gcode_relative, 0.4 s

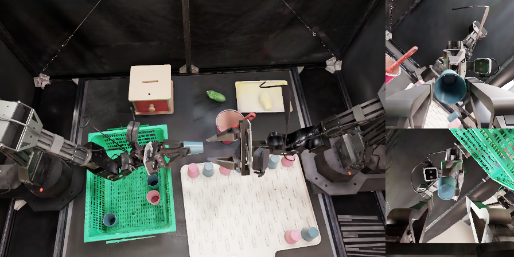R -4 -48 225, -2 100 -1, -71 -2 -71, 52. L 7 18 225, 17 -97 17, -70 0 71, 37. Camera -305 1 968, 45 0 -90, -5 -100 -2

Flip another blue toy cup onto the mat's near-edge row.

T1 G91 G1 X0.1 Y0.0 Z-0.6 A0.0 B0.0 C0.0 S52.8
T2 G91 G1 X0.0 Y0.5 Z0.1 A0.0 B0.0 C0.0 S31.5
